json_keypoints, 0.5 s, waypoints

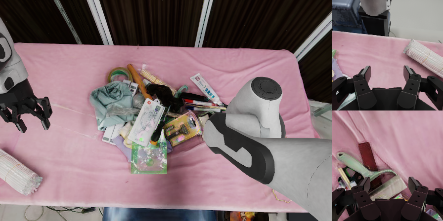R 489 -201 100, -1 2 -100, -93 37 2, 69. L 407 409 233, -56 -12 -82, -20 98 0, 59. Camera 252 5 859, 36 2 -93, 8 -100 1
{"right": {"points": [490.9, -204.1, 220.0, 530.6, -218.0, 99.1, 447.8, -184.8, 101.0]}, "left": {"points": [473.6, 422.6, 332.0, 398.8, 447.6, 233.2, 414.8, 369.7, 233.4]}}

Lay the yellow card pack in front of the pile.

{"right": {"points": [495.5, -90.6, 211.5, 535.4, -78.0, 91.4, 455.4, -104.5, 91.6]}, "left": {"points": [473.4, 422.6, 332.0, 398.6, 447.5, 233.2, 414.6, 369.6, 233.4]}}
